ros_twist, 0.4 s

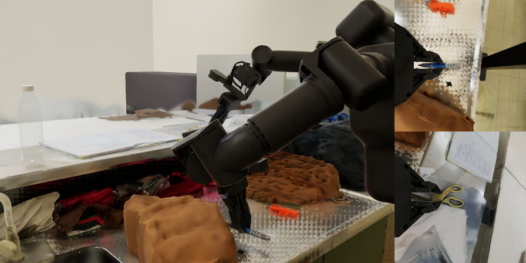R 686 -45 255, 51 14 -85, 27 -96 1, 21. L 315 170 37, -25 -13 -96, -17 98 -9, 16. Camera -363 936 520, 75 -64 -19, -65 -76 1

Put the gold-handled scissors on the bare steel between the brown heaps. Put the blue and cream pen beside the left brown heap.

right_twist: {linear: {x: 0.000, y: 0.000, z: 0.000}, angular: {x: 0.00, y: 0.00, z: 0.00}}
right_gripper: {position: 0.000}
left_twist: {linear: {x: -0.007, y: -0.002, z: -0.007}, angular: {x: -0.02, y: -0.01, z: -0.02}}
left_gripper: {position: 0.000}
